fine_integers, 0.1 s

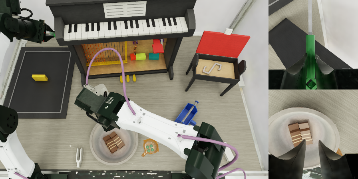R 209 27 123, 30 12 -95, 50 -86 5, 27. L 525 267 256, 63 -8 -78, 75 -24 62, 16. Camera 12 -44 826, 43 -2 -90, 0 -100 2
20880,2665,12302,-29499,-8062,-5090,2682,52455,26695,25648,20556,15718,6558,1573

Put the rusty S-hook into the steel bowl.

26404,992,13611,-28661,-6619,-9323,2626,52237,26543,25525,20442,15683,6377,0
